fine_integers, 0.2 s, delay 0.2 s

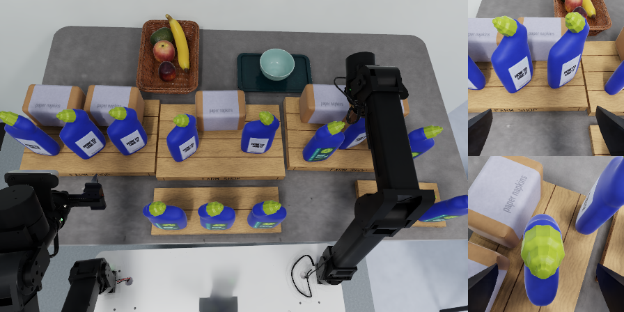R 383 -413 224, 16 -57 -80, -95 -31 3, 83. L 197 300 293, 78 -1 -62, -1 -100 -1, 87. Camera -7 8 932, 37 -7 -93, -4 -100 6
38316,-41317,22429,21650,-15528,6873,8316,19742,30028,29337,28284,-226,13657,8711

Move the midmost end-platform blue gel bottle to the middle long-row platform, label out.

39015,-42525,19048,21701,-15577,7057,2934,19734,30033,29362,28287,-230,13643,8770
